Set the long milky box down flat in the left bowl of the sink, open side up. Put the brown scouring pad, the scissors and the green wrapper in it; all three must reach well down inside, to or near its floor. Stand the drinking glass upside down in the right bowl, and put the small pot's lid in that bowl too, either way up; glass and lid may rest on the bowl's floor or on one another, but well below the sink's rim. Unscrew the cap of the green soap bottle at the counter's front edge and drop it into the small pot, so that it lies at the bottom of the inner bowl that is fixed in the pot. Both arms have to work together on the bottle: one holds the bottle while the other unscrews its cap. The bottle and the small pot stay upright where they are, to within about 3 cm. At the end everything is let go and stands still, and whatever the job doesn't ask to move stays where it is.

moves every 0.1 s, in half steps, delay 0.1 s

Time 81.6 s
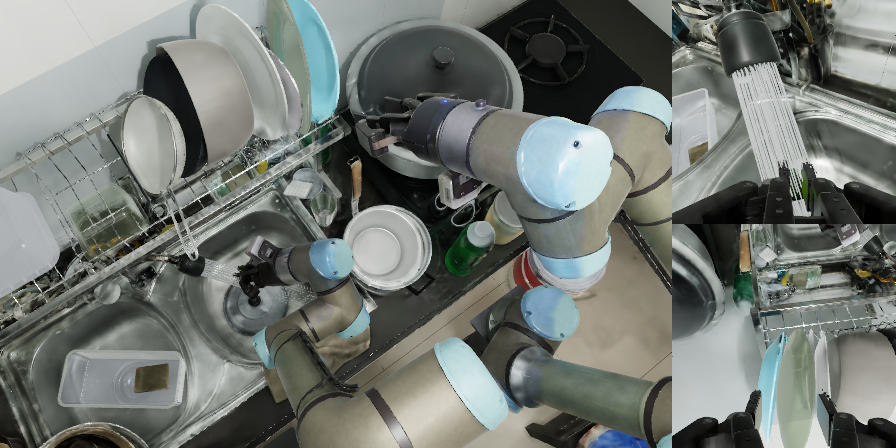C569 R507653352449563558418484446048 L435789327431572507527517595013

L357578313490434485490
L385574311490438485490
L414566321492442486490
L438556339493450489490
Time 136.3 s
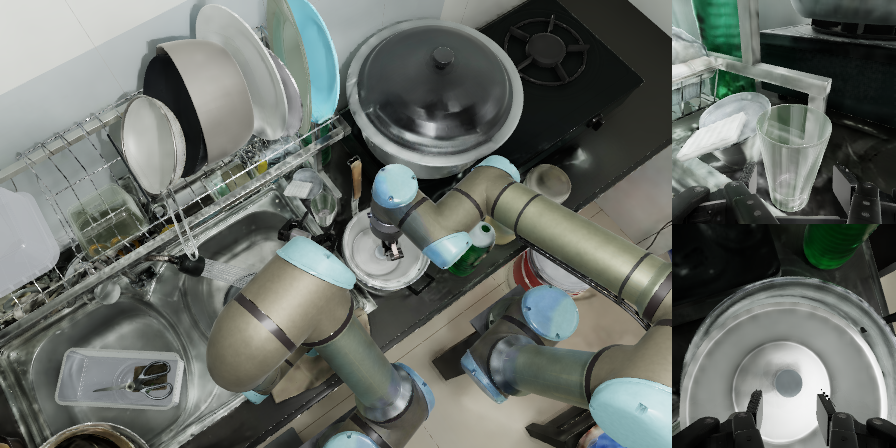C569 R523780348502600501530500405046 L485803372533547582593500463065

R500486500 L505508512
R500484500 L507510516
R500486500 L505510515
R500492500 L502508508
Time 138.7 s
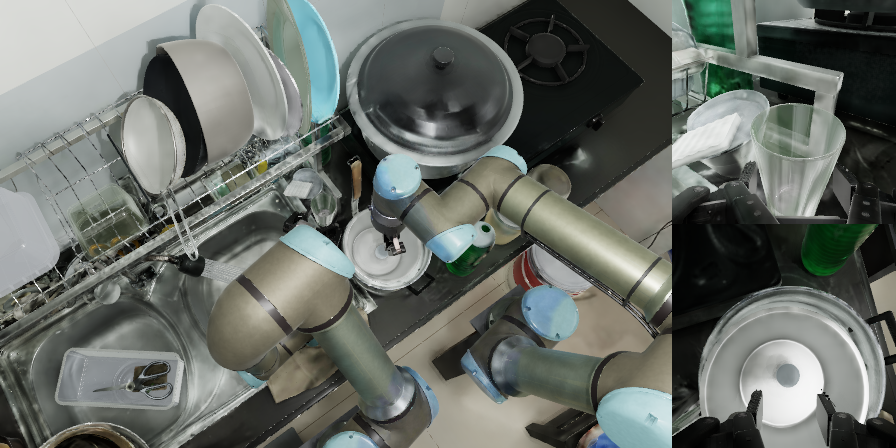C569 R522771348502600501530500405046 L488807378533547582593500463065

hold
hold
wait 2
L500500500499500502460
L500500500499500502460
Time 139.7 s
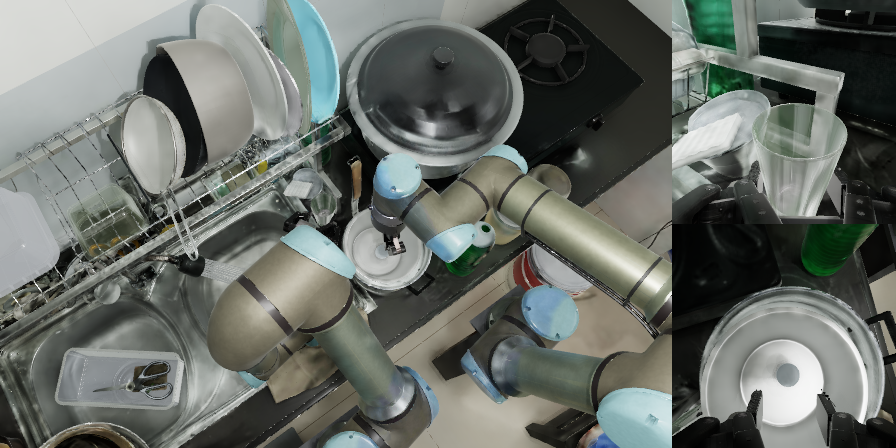C569 R523771348502600501530500405046 L487807378533547582593500463055

hold
hold
hold
R500490500500500500520 L500494496500504500490
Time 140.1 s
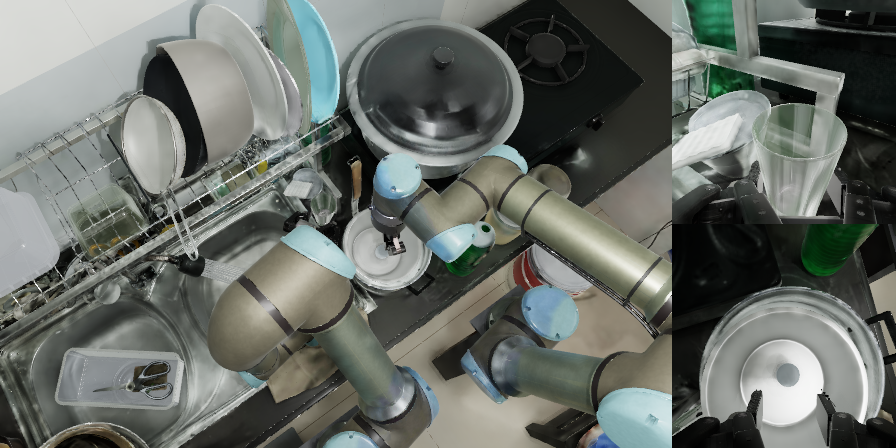C569 R523771348502600501530500405046 L487807378533547582593500463055

R500480500500500500520 L498484492500508500490
R500470500500500500519 L494474490500514500490
R500468500500500500507 L491472488500516500490
R500478500 L492480491500512500490
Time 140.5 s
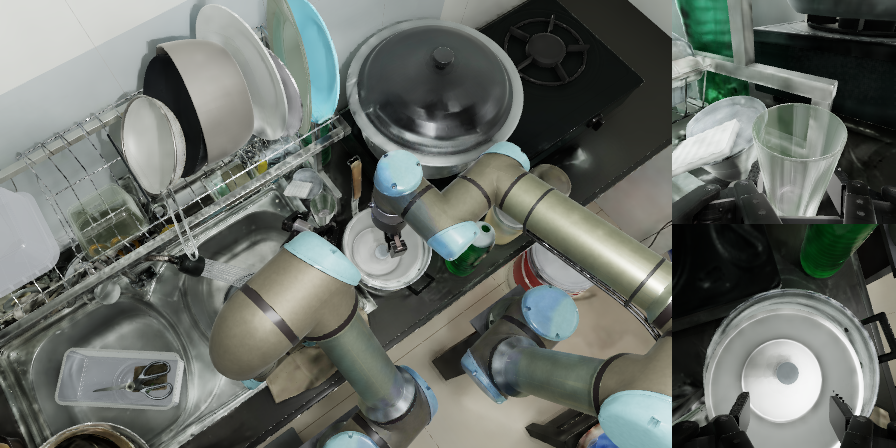C569 R523767348502600501530500405066 L487804376539547579590499456055

R497490501 L494490494
R498498499
hold
hold
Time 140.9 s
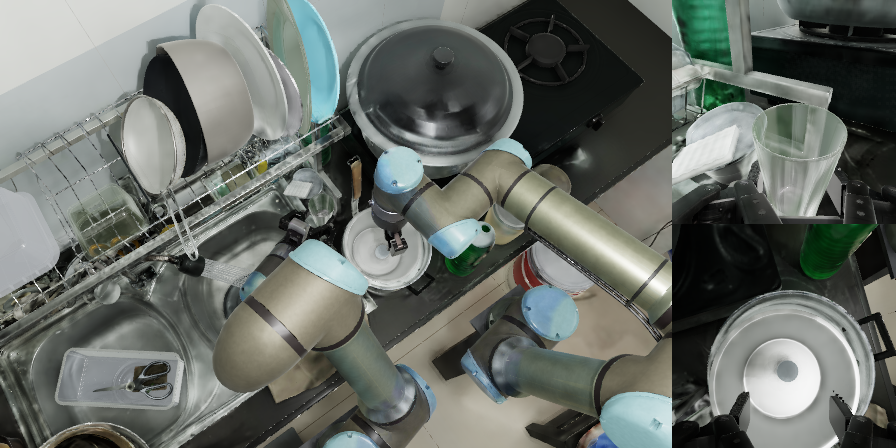C569 R522765348502600501530500405066 L486802376541547578589500454055

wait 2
L497500498499502502490
L491498495497502501490
L487498490496504500490
L482496487494504499490
L482496483494506499490
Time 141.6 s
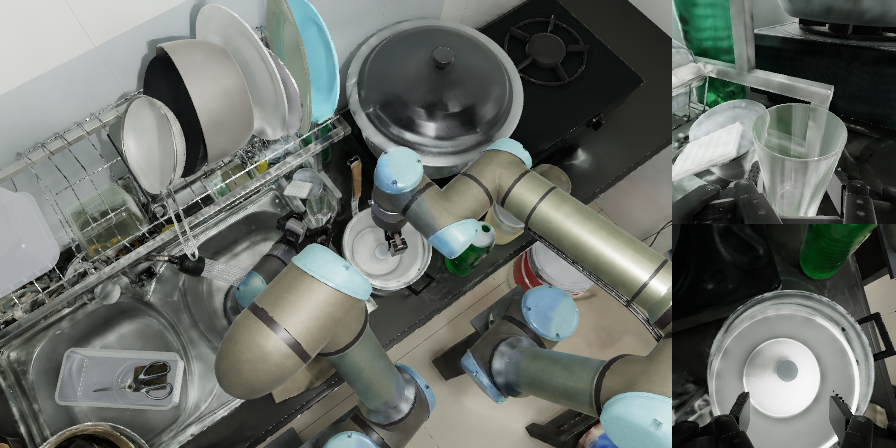C569 R522765348502600501530500405066 L485802374542549577588499453055

L482492480495506497490
L484492477495506497490
L484488472495506497490
L486486469495508497490
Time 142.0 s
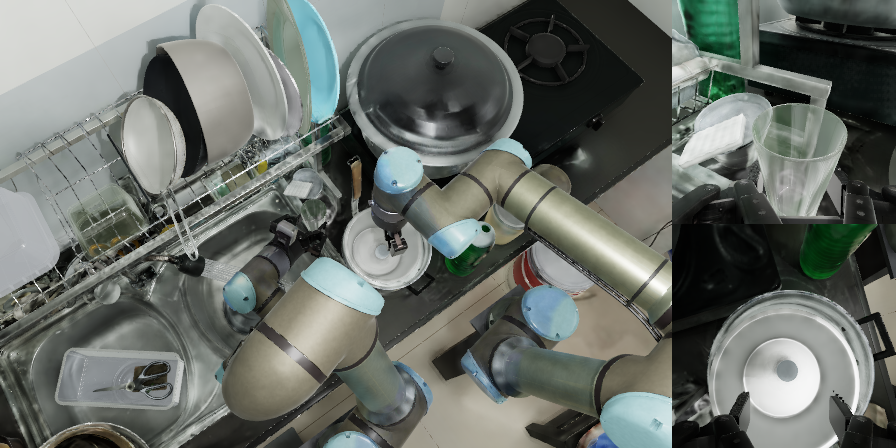C569 R522765348502600501530500405066 L482801370546551573586495449055

L490482466496508495490
L495478465497508494490
L499476462498508492490
L502474462500508493490
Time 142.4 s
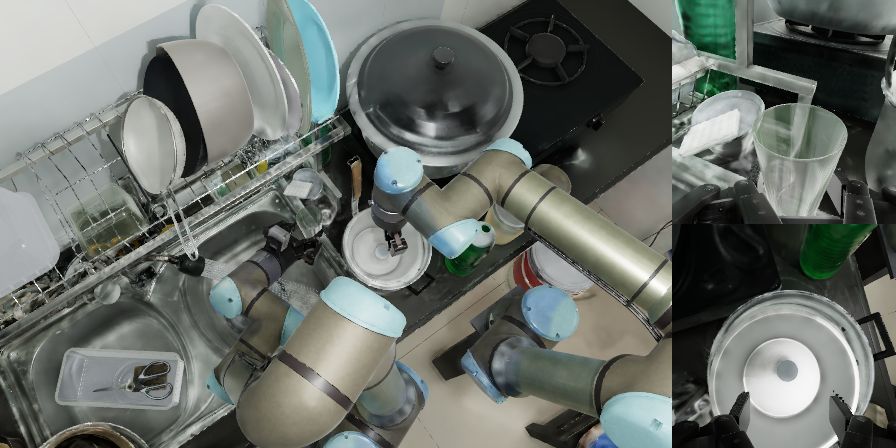C569 R522765348502600501530500405066 L481797363552551569583490445055

L502474464500506493490
L506472466500506493490
L509474468501506491490
L510472471503504495490
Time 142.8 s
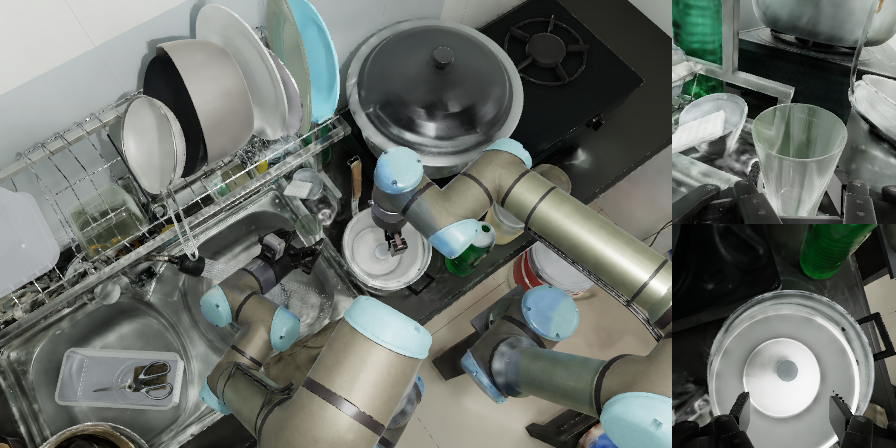C569 R522765348502600501530500405066 L481793357557548566580486442055

L510476476503502495490
L510480478502502497490
L507486483500502496490
L503490490
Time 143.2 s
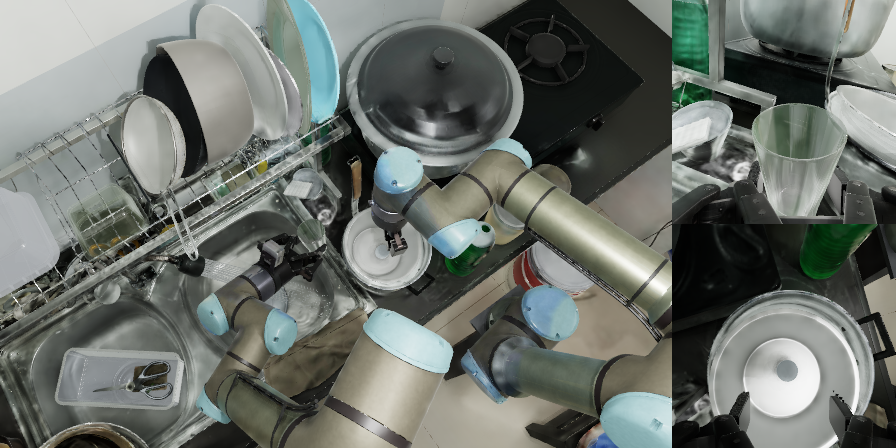C569 R522765348502600501530500405066 L483789352560545566578484440055

L500496496
hold
hold
hold
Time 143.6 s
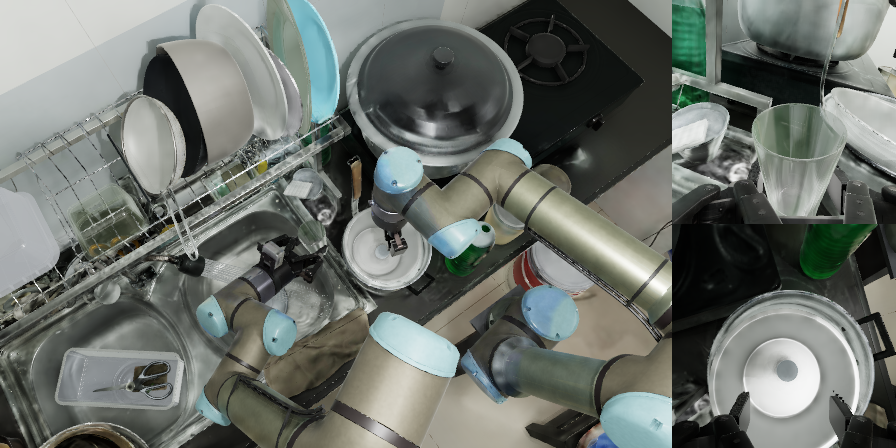C569 R522765348502600501530500405066 L484788352560545566578483440055

hold
L498502499499502497490
L497508494497502494490
L496514484493502489490
L495518472489502482490
L494518462488504477490
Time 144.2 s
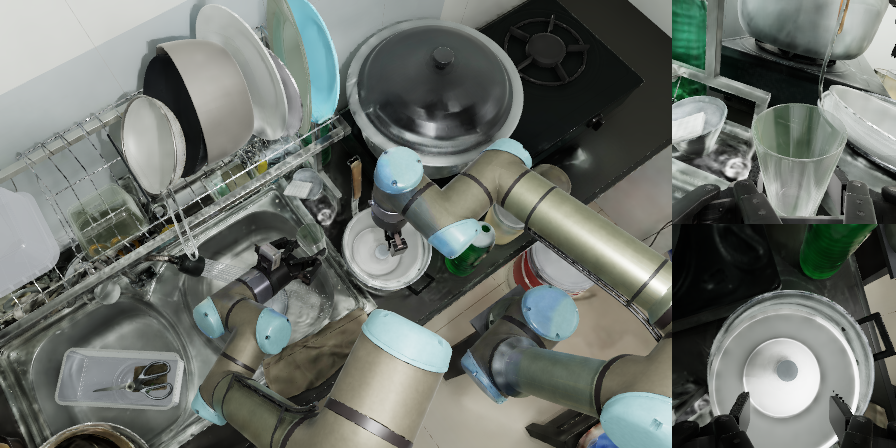C569 R522765348502600501530500405066 L483789350563544564577478440055

L496514456487504471490
L500508452486504469490
L504496449488506465490
L504484449490506462490
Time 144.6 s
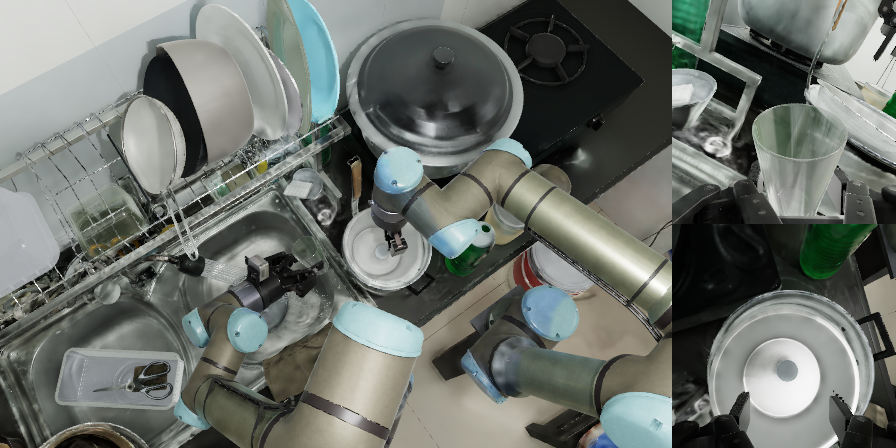C569 R522765348502600501530500405066 L483791341572537559569459440055

L503470451493506461490
L504460454495504460490
L501454459501504463490
L498452464501502466490
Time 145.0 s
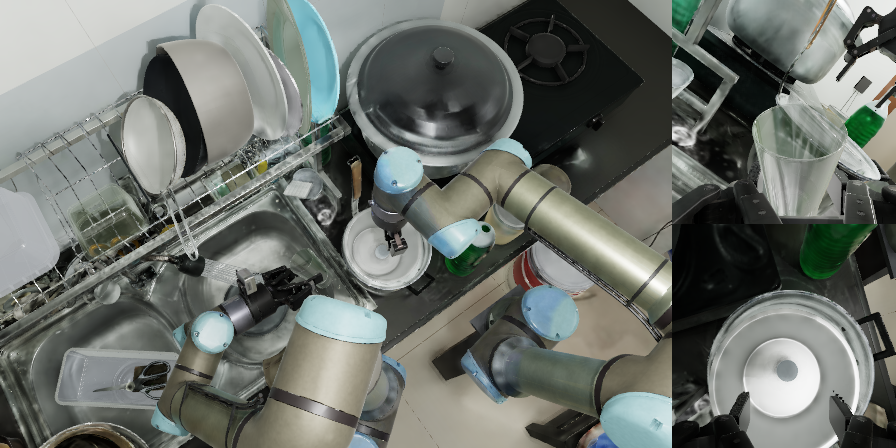C569 R522765348502600501530500405066 L484785332582517555553440440055

L495456472503500471490
L496462479501500478490
L497476489501500487490
L499490495
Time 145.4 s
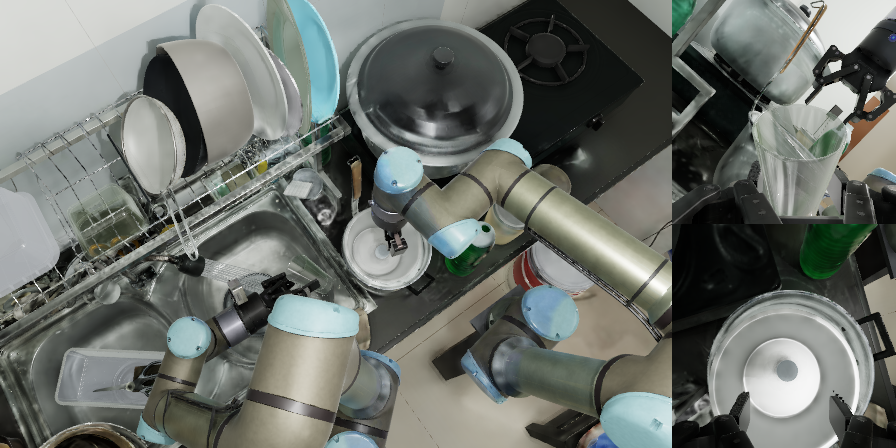C569 R522765348502600501530500405066 L483777327584504554543433439055

hold
hold
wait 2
L500500500462498473490
L500500500423496449490
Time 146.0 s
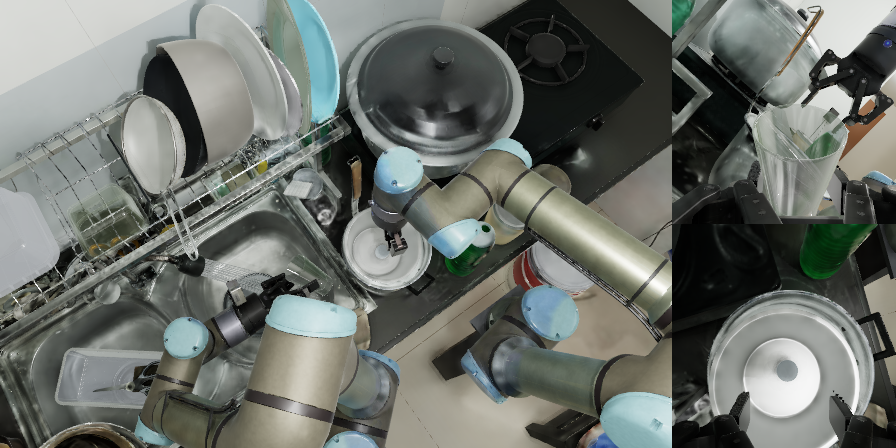C569 R522765348502600501530500405066 L483777327584504554542431441055

L500500500397496431490
L500500500396496433490
L500500500396496433490
L500500500396496433490
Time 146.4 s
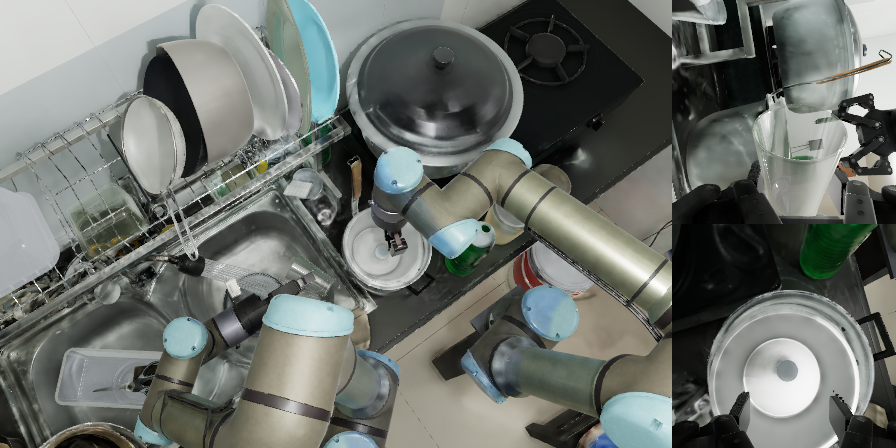C569 R522765348502600501530500405066 L483777327584503555507400496055

L502500501396496433490
L502498501396496433490
L502498501396496433490
L500498500398496434490
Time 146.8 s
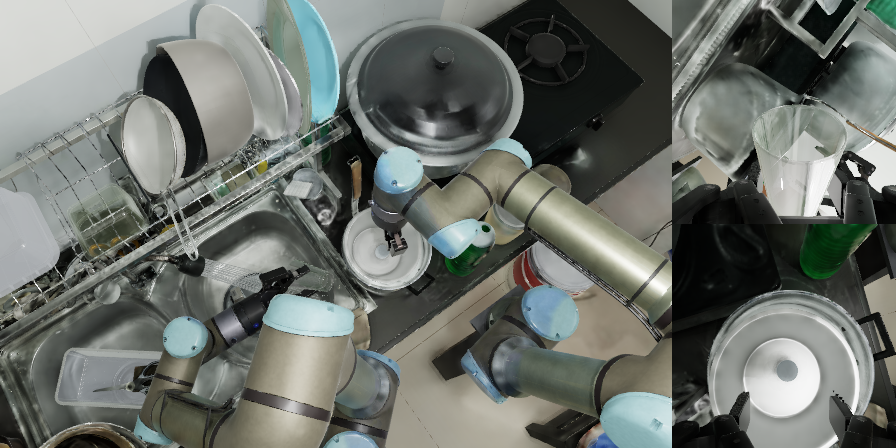C569 R522765348502600501530500405066 L483777327584504555466426557055

L500500500396496433490
L500500500397496431490
L500500500435498457490
L500500500473500482490
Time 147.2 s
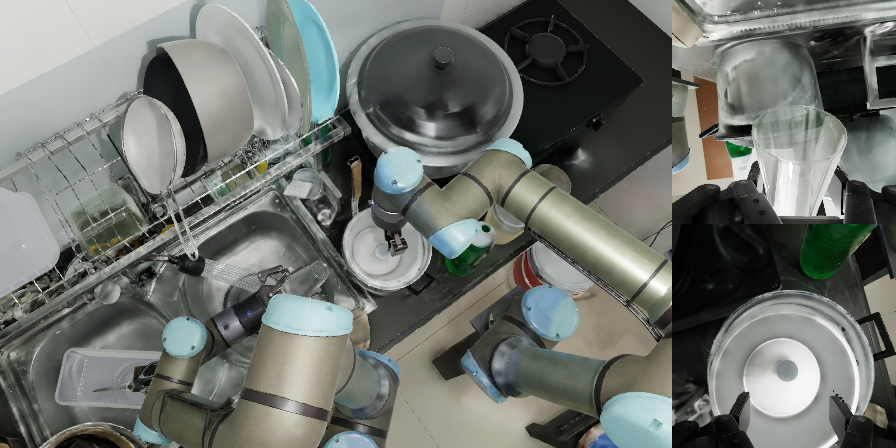C569 R522765348502600501530500405066 L483777327584503555445500584055

hold
hold
hold
R455496486495494509500
R355488443484478528500
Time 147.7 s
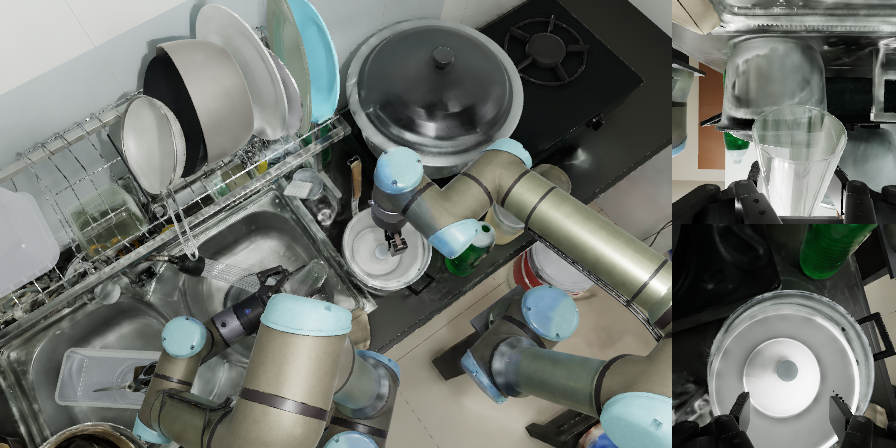C569 R522765348502600501531500405066 L483777327584503554446500584055

R269478396473466542500
R289478389473466538500
R392488435484482519500
R473496482495496504500
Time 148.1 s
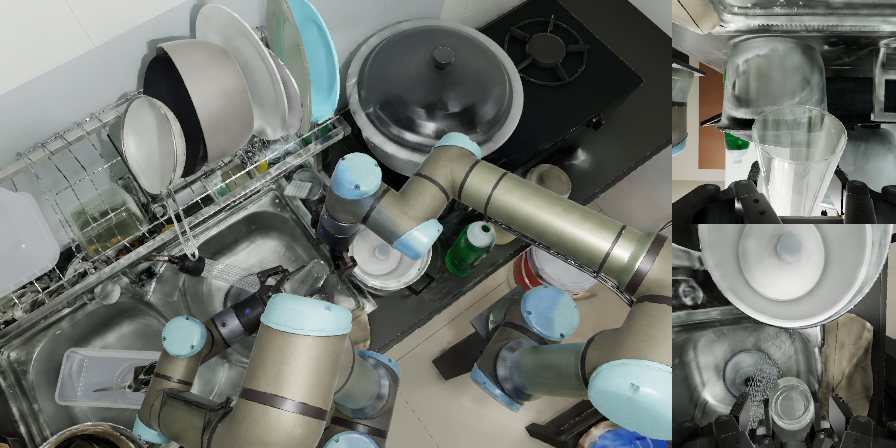C569 R489762332482597485547495412066 L483777327584503554446500584055

hold
hold
hold
hold
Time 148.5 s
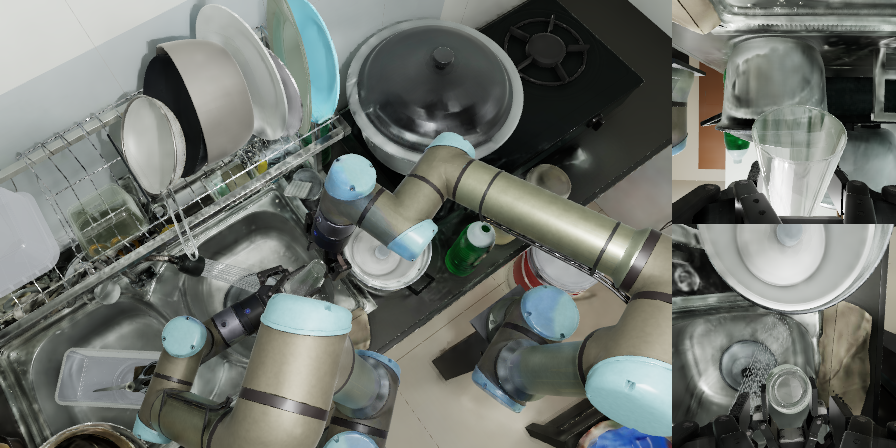C569 R487762331481597484548495412066 L483777327584503554446500584055

R498508499
R497516498
R496524495
R499522495
R499520495
R498518496
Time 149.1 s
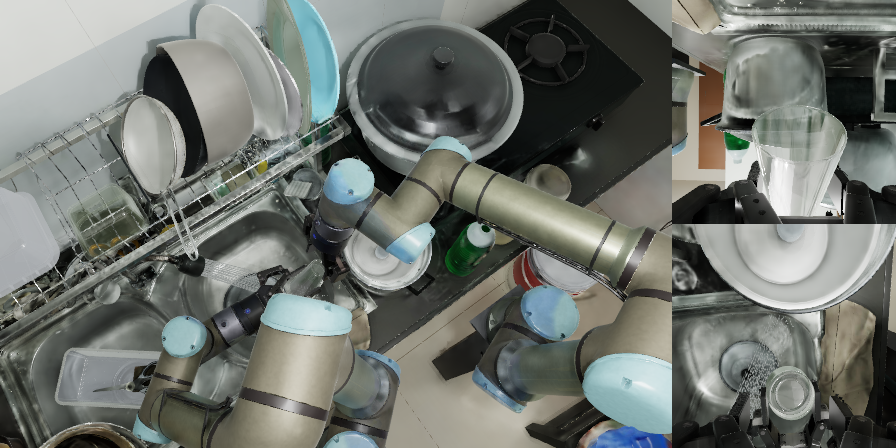C569 R486765330481597484548495412066 L483777327584503554446500584055

R498518496
R498516496
R499514497
R499512497
